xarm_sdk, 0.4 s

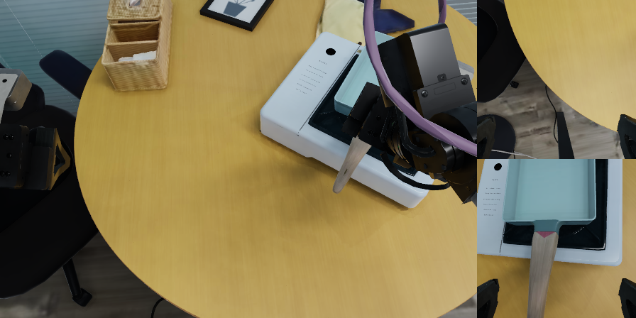R 376 -169 250, 60 -13 -79, -39 -91 -14, 89. L 271 309 290, 43 -2 -90, 0 -100 2, 90. Camera 56 -1 707, 49 9 -87, 10 -99 -5
right.set_servo_cartesian([376.2, -168.7, 249.7, -169.6, -37.0, -29.4])
right.set_gripper_position(843)
left.set_servo_cartesian([270.9, 308.6, 290.0, 178.8, -25.4, 0.5])
left.set_gripper_position(850)

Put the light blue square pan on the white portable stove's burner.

finish()
